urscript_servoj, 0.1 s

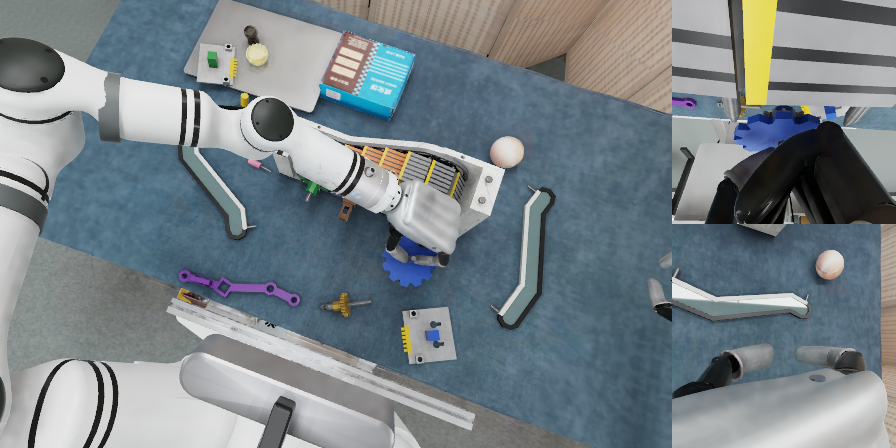R joints 6 -59 6 -93 93 -80 182, 349 -407 218, 43 40 -81, 88 -1 47, 18, tips 3 100 118, -8 119 144, -14 81 85, -30 80 74, -46 82 66. L joints -66 -91 -37 -81 23 -22 81, 267 -88 152, -55 -6 -83, 10 -99 0, 9, tips 6 100 115, 27 110 140, 22 86 74, 40 82 70, 57 84 62. Camera 138 -5 751, 24 8 -97, 33 -94 1
servoj([0.0980, -1.0295, 0.1095, -1.6162, 1.6177, -1.3980, 3.1764]) # right
rq_move(209) # right
set_thumb([0.003, 0.100, 0.118]) # right
set_index([-0.008, 0.119, 0.144]) # right
set_middle([-0.014, 0.081, 0.085]) # right
set_ring([-0.030, 0.080, 0.074]) # right
set_little([-0.046, 0.082, 0.066]) # right
servoj([-1.1514, -1.5835, -0.6541, -1.4209, 0.3928, -0.3855, 1.4101]) # left
rq_move(230) # left
set_thumb([0.006, 0.100, 0.115]) # left
set_index([0.027, 0.110, 0.140]) # left
set_middle([0.022, 0.086, 0.074]) # left
set_ring([0.040, 0.082, 0.070]) # left
set_little([0.057, 0.084, 0.062]) # left

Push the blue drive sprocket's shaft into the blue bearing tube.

rq_move(198) # right
set_index([-0.008, 0.118, 0.144]) # right
set_little([-0.046, 0.082, 0.067]) # right
servoj([-1.0941, -1.5927, -0.7075, -1.3133, 0.3217, -0.5714, 1.3728]) # left
rq_move(255) # left
set_index([0.027, 0.111, 0.140]) # left
